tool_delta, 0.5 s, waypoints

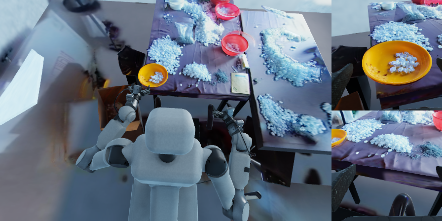R 366 996 575, -19 27 94, 98 2 20, 100. L -153 998 736, 22 28 94, 97 0 -23, 100. Camera 1174, 1 89 46, 100 -1 0

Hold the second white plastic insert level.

R496497543514492490433 L494542529482495510430
